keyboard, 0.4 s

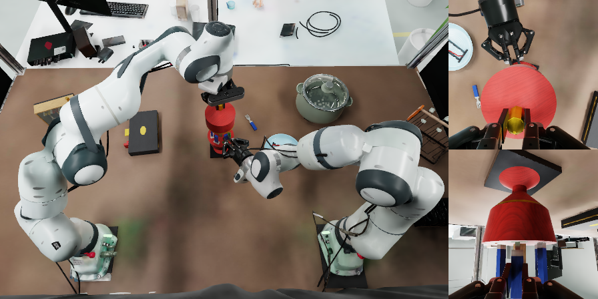R 12 1031 548, -49 34 80, -85 1 -53, 16. L -17 834 591, 0 100 -1, -95 0 -31, 23. Camera 1208, 0 90 44, 100 0 0

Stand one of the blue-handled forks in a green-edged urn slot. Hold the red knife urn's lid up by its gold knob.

R> f10 x15 L> x22
